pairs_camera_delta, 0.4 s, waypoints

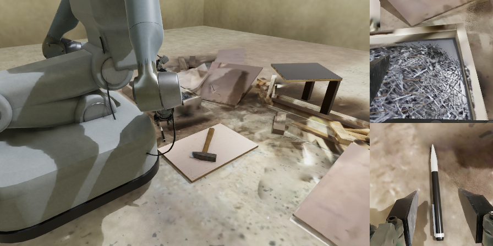R -113 11 1202, -12 38 92, 98 -10 17, 41. L -66 -274 1399, 68 32 66, 50 45 -74, 101. Camera 685, 0 -87 -50

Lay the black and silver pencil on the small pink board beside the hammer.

R: position x=-1 y=+6 z=+8 rotation rx=-1.0 ry=-0.1 rz=-0.6 grip=-15
